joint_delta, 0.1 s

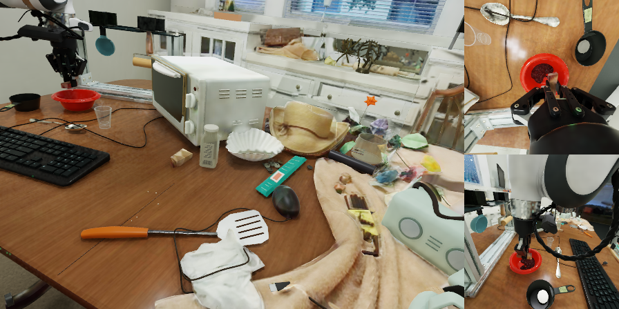R joints 17 34 7 -102 -6 137 11, 609 265 86, 0 0 -100, -26 97 0, 21. Camera 21 -638 352, 81 37 -45, 47 -88 11

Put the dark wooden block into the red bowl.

R500508498498499511499479
